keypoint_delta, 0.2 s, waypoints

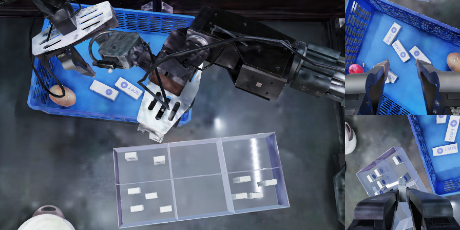R 0 540 127, -24 94 -23, 41 31 86, 8. L -109 607 249, 36 91 -21, -90 27 -35, 39. Camera 729, 4 97 24, 100 -4 0

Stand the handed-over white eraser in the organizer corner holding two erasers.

R448516433520514537500501529 L509523483456503502442531549
